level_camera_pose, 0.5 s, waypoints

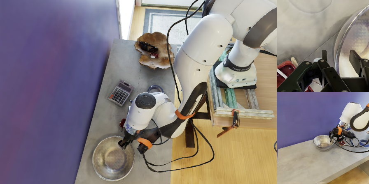R -52 869 169, -22 95 -24, -66 -33 -68, 46. Camera 937, 0 89 46, 100 0 0
R487717292478595476434467432046

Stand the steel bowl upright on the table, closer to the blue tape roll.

R487718292478594476434467432041
